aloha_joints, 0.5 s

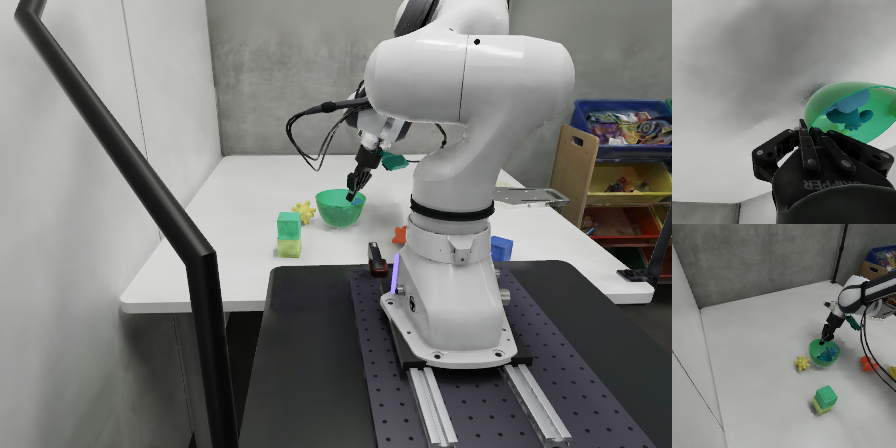R joints -19 69 26 -73 -3 139 -61, 734 79 65, 4 38 -92, -84 52 18, 5. Camera -608 197 555, 92 -5 -40, -5 -100 0
[-0.327, 1.202, 0.461, -1.279, -0.060, 2.423, -1.063, 0.05]

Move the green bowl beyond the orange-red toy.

[-0.463, 1.059, 0.407, -1.447, 0.065, 2.561, -0.848, 0.00]
